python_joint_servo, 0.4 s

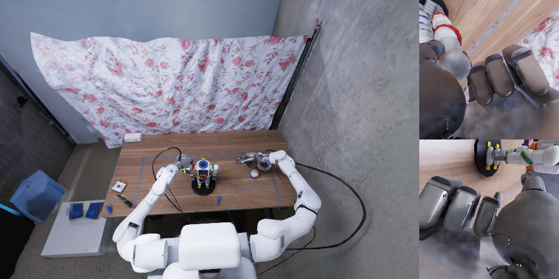R joints -5 -68 -62 -76 52 -7 54, 564 -234 215, -36 89 -28, -66 -3 75, 42, tips -48 -129 238, -48 -183 242, -20 -140 138, -1 -142 133, 16 -149 128. L joints 39 42 24 -131 55 12 -58, 530 101 222, 8 5 -100, 100 -3 8, 27, tips -84 144 212, -85 186 218, -43 152 124, -25 150 119, -8 162 111. Camera -118 13 1284, 65 -4 -76, -6 -100 1
right.servo_j([-0.087, -1.191, -1.075, -1.318, 0.905, -0.125, 0.934])
right.gripper.move(0.042)
right.move_thumb(-0.048, -0.129, 0.238)
right.move_index(-0.048, -0.183, 0.242)
right.move_middle(-0.020, -0.140, 0.138)
right.move_ring(-0.001, -0.142, 0.133)
right.move_little(0.016, -0.149, 0.128)
left.servo_j([0.681, 0.735, 0.411, -2.285, 0.960, 0.216, -1.020])
left.gripper.move(0.027)
left.move_thumb(-0.084, 0.144, 0.212)
left.move_index(-0.085, 0.186, 0.218)
left.move_middle(-0.043, 0.152, 0.124)
left.move_ring(-0.025, 0.150, 0.119)
left.move_little(-0.008, 0.162, 0.111)

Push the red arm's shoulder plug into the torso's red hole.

right.gripper.move(0.045)
right.move_thumb(-0.048, -0.130, 0.238)
right.move_index(-0.048, -0.182, 0.242)
left.servo_j([0.662, 0.737, 0.442, -2.288, 0.968, 0.238, -1.023])
left.gripper.move(0.000)
left.move_thumb(-0.084, 0.143, 0.212)
